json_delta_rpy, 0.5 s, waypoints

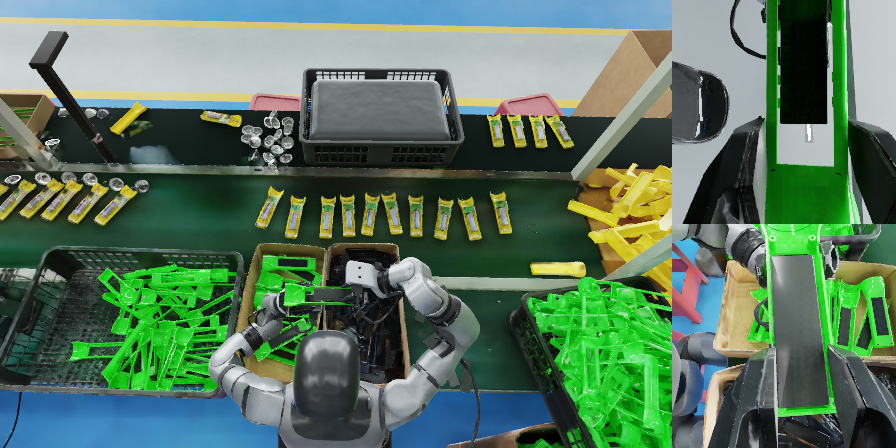R 227 -19 349, 0 75 -66, 100 0 0, 27. L 226 59 327, -12 -61 78, 98 3 18, 41. Camera -97 0 1197, 51 1 -86, 3 -100 1

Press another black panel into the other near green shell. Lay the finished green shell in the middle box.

{"right": {"position": {"x": 1.4, "y": 0.7, "z": 1.6}, "rotation": {"roll": 0.3, "pitch": 0.2, "yaw": -0.3}, "grip": 0.00}, "left": {"position": {"x": 0.3, "y": -0.2, "z": 0.4}, "grip": 0.00}}
